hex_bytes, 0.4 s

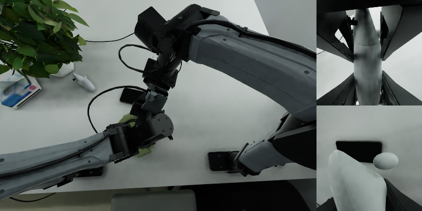R -7 398 211, -27 96 3, 93 26 -24, 39. L -21 416 179, 11 37 92, 92 31 -23, 36. Camera 552, 2 95 31, 100 -2 0

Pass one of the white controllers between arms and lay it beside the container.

8027F78058017FF800FFF7EB7FA8017FC7E18105EB
